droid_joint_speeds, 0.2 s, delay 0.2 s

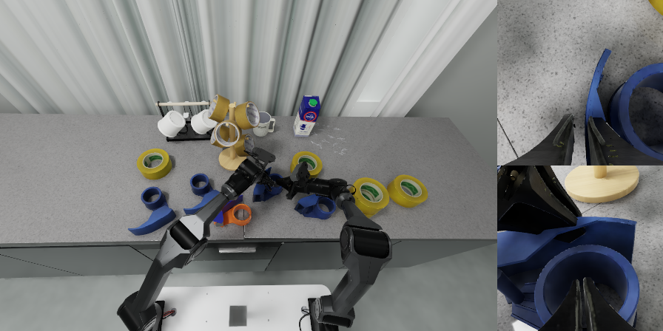R joints -8 112 -70 80 63 -109, 431 -159 60, 41 81 -42, 85 -51 -16, 0. L joints -45 134 -132 5 62 -11, 461 -86 59, 49 -26 -83, -52 -85 -5, 11. Camera 0 1 783, 57 -5 -82, -2 -100 4

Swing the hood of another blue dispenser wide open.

[0.01, 0.00, 0.01, 0.00, -0.01, 0.02, 1.00, 0.04, 0.05, -0.23, 0.02, 0.43, -0.59, 0.90]
